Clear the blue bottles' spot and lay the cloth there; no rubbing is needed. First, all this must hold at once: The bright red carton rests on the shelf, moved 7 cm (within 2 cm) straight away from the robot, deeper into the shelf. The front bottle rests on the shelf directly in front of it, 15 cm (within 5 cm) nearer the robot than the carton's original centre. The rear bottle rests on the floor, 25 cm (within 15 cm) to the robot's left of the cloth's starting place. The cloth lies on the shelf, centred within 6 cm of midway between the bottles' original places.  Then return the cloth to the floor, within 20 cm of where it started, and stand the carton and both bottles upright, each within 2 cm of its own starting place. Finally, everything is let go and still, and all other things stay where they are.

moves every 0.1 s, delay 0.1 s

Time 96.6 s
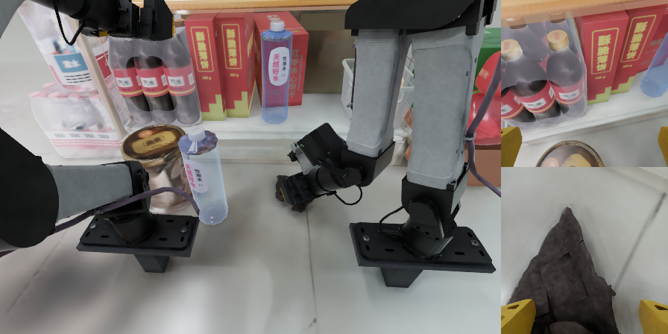C542 R525627361475577558592499540070 L449532377527549583595502468093

R503478496502499501511
R507456492503498501511
R502436505510498506511
R494428521517498510506
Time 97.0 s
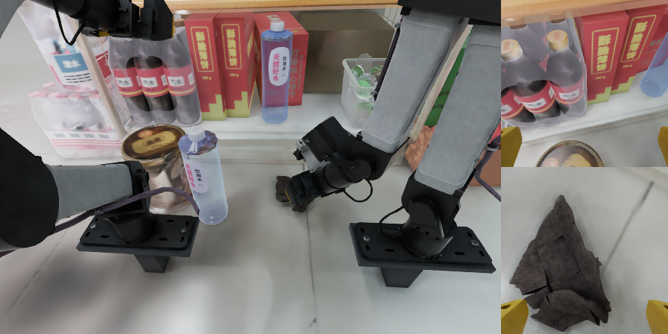C542 R528620358476579557591499540081 L449532377527549583595502468093

R494436530520498510506
R494439538522499509500
R493439542523499509500
R493437543523498509500
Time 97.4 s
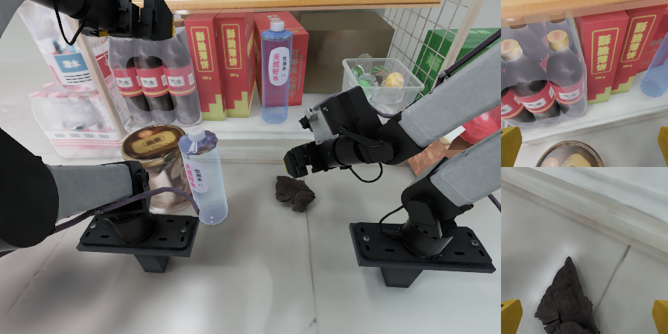C542 R527601366468563571591502541088 L449532377527549583595502468093

R493435542523498508500
R493436541523498508500
R492437538524498508505
R492441535523498508505
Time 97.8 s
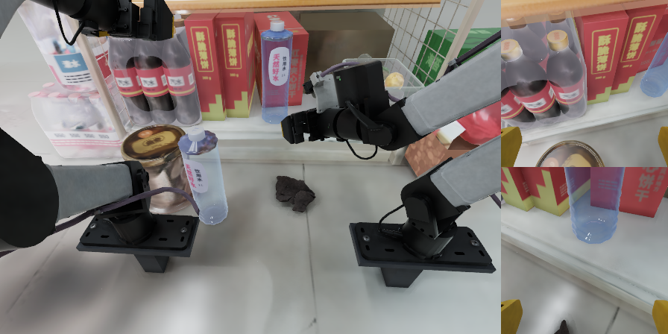C542 R524583379461539584591503541090 L449532377527549583595502468093

R491448531521499507500
R490450529520499507500
R493466521514500504500
R498481513507500501500
